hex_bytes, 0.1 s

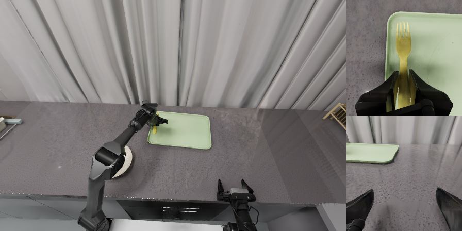R 283 735 271, 2 23 97, 100 -2 -1, 100. L -89 714 599, 7 89 45, 99 -3 -10, 15. Camera 787, 1 73 68, 100 -2 0

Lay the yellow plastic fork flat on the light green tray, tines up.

800800800800800800000809809843800800800FFF
